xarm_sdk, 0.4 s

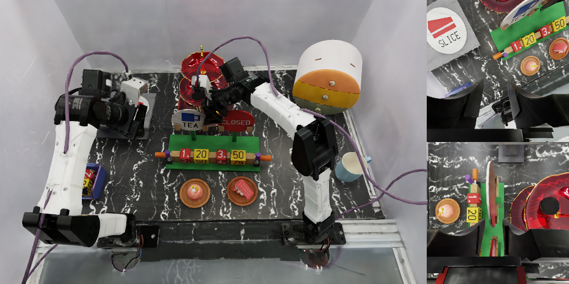R 363 43 178, 2 80 -60, 100 -6 -5, 36. L 256 244 269, 48 -32 -82, -49 -87 5, 45. Camera -189 3 940, 51 1 -86, -1 -100 -2
right.set_servo_cartesian([363.2, 43.5, 177.9, -175.6, -52.8, 82.8])
right.set_gripper_position(326)
left.set_servo_cartesian([256.4, 244.1, 269.4, 176.3, -35.1, -27.3])
left.set_gripper_position(407)

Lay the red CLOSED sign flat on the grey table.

right.set_servo_cartesian([335.9, -29.1, 291.7, -173.4, -49.1, 61.1])
right.set_gripper_position(327)
left.set_servo_cartesian([265.7, 114.2, 275.0, 174.1, -43.5, -62.9])
left.set_gripper_position(452)
